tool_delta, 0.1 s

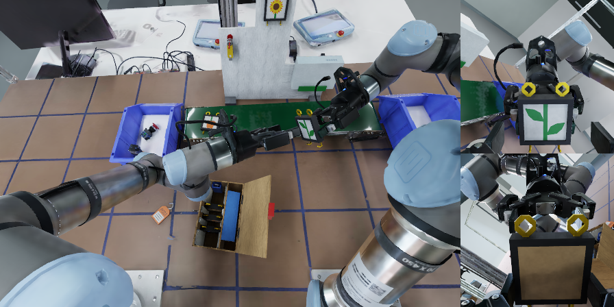R 190 514 290, -78 10 -61, -34 76 55, 72. L 126 488 288, 92 12 38, 33 -76 -55, 88. Camera 814, -5 91 41, 100 6 0

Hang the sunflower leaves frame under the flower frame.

R500500500500500500488 L501502539501499500500
